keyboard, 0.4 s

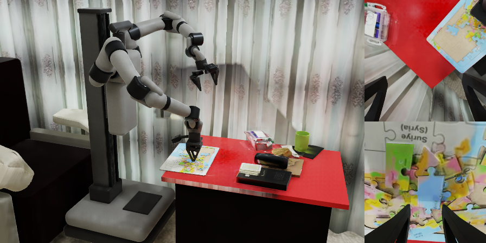R 58 799 1679, 0 100 -2, 22 2 98, 36. L 129 489 1861, 29 95 -12, -87 21 -44, 89. Camera 830, 0 34 94, 100 0 0

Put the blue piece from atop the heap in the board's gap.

R> f3 w1 e1 x1
